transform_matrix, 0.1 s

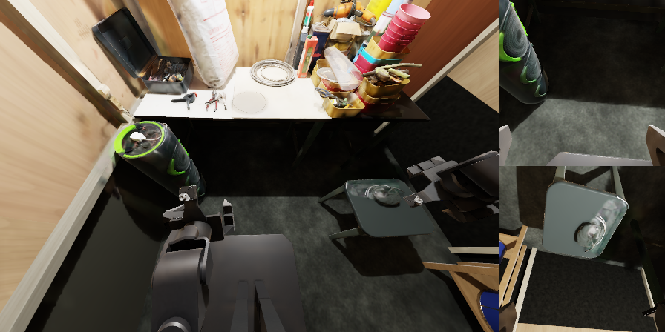R 343 -487 206, 13 -41 -90, 96 29 0, 99. L 320 132 192, 76 6 -64, 9 -100 0, 99. Base. Camera 220 26 568, 51 -3 -86, -2 -100 2
right matrix: -0.258 0.958 0.125 0.343 0.865 0.287 -0.412 -0.487 -0.431 0.002 -0.902 0.206; gripper: 0.099
left matrix: 0.641 0.086 0.763 0.320 0.058 -0.996 0.064 0.132 0.766 0.003 -0.643 0.192; gripper: 0.099
base: 0.000 0.000 0.000

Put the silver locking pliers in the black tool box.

right matrix: -0.259 0.958 0.127 0.343 0.865 0.288 -0.412 -0.487 -0.431 0.003 -0.902 0.206
left matrix: 0.639 0.086 0.764 0.320 0.059 -0.996 0.063 0.132 0.767 0.005 -0.642 0.192
base: 0.010 0.002 0.000
